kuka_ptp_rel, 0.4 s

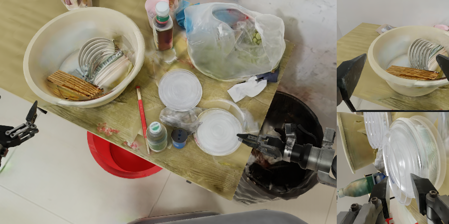R joints -16 2 -74 104 130 -15 -39, 323 -218 64, 46 81 -36, -17 -31 -93, 30. L joints 97 -60 -72 -134 -39 33 23, 421 349 276, 93 -22 -28, -23 -97 -2, 88. Camera 108 23 962, 34 -4 -94, -11 -99 0

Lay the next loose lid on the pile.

R: PTP_REL {A1 -1.00, A2 -1.68, A3 -1.03, A4 -2.28, A5 -2.08, A6 -0.96, A7 -4.46}
R: GRIP(30.7)
